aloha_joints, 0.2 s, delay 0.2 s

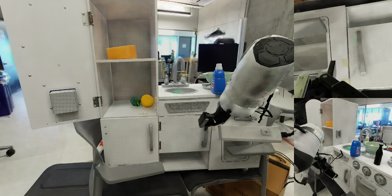R joints -19 37 20 -122 -123 152 134, 620 6 160, 59 -26 -77, 40 91 0, 88. Camera 235 394 411, 93 -29 -25, -30 -95 -3
[-0.331, 0.638, 0.345, -2.121, -2.144, 2.653, 2.344, 1.00]

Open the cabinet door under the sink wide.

[-0.337, 0.671, 0.339, -2.085, -2.173, 2.672, 2.342, 0.54]
